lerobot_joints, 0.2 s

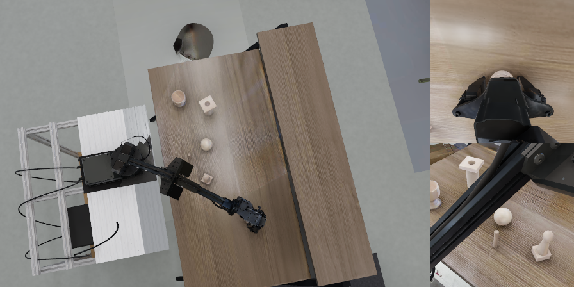R joints -36 44 -25 3 72 -43, 350 -262 18, 0 0 -100, 6 -100 0, 50. Camera 249 -237 1323, 3 18 -98, 98 -22 -1
{"j1.pos": -36.4, "j2.pos": 43.9, "j3.pos": -24.9, "j4.pos": 3.4, "j5.pos": 71.6, "j6.pos": -43.1, "grip.pos": 98}

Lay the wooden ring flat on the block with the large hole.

{"j1.pos": -36.4, "j2.pos": 43.9, "j3.pos": -24.9, "j4.pos": 3.4, "j5.pos": 71.6, "j6.pos": -43.1, "grip.pos": 20}
